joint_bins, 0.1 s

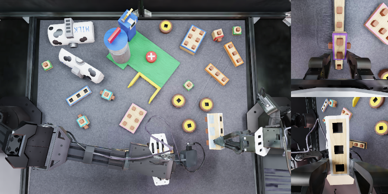R joints 29 -54 53 -34 46 132, -41 -208 241, 0 78 -63, 1 -63 -78, 31. L joints -12 44 -34 1 86 -16, -98 -39 52, 3 8 -100, 100 9 3, 31. Camera 2 -9 844, 12 0 -99, 0 -100 0

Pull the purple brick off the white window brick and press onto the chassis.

128 128 128 128 128 128 0 128 125 133 128 123 127 0
